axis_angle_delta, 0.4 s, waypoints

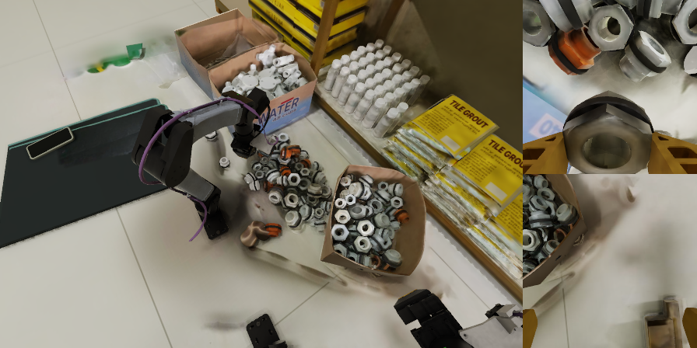R 271 -273 316, 47 0 -88, 1 -100 1, 93. L 214 350 89, 11 10 -99, -76 -64 -15, 43. Camera 33 -87 784, 22 41 -89, 89 -46 1

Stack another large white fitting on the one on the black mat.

right position: 0.0 0.0 0.0
left position: -8.2 0.9 5.4; rotation: 0.72 -0.23 0.66 11.6; gripper: 3.8
